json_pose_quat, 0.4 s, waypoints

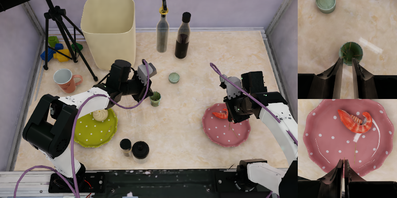R 221 -270 100, 36 20 -91, 42 -91 -4, 1. L 340 33 99, 39 -77 -51, -86 -50 9, 13. Camera -159 30 953, 48 1 -88, -1 -100 -1
{"right": {"position": [0.221, -0.270, 0.100], "rotation": [0.064, -0.956, -0.204, -0.203], "gripper": 0.001}, "left": {"position": [0.340, 0.033, 0.099], "rotation": [0.281, 0.764, -0.415, 0.407], "gripper": 0.013}}

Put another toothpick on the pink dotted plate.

{"right": {"position": [0.213, -0.281, 0.081], "rotation": [0.020, -0.973, -0.203, -0.107], "gripper": 0.000}, "left": {"position": [0.340, 0.034, 0.095], "rotation": [0.280, 0.768, -0.412, 0.402]}}
